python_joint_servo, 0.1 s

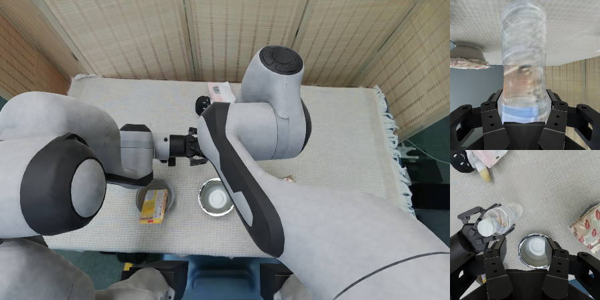R joints -19 -19 43 -138 25 127 -9, 424 -23 278, 5 15 -99, -46 -87 -15, 50. L joints 5 23 -4 -138 -89 107 -66, 465 48 123, 12 -96 -26, 99 13 0, 52. Camera 143 7 875, 38 1 -92, 3 -100 1
right.servo_j([-0.340, -0.340, 0.753, -2.403, 0.438, 2.210, -0.152])
right.gripper.move(0.050)
left.servo_j([0.095, 0.393, -0.063, -2.400, -1.552, 1.874, -1.149])
left.gripper.move(0.052)

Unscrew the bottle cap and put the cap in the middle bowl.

right.servo_j([-0.388, -0.268, 0.817, -2.328, 0.346, 2.189, -0.043])
left.servo_j([0.096, 0.407, -0.064, -2.390, -1.556, 1.873, -1.141])
left.gripper.move(0.012)
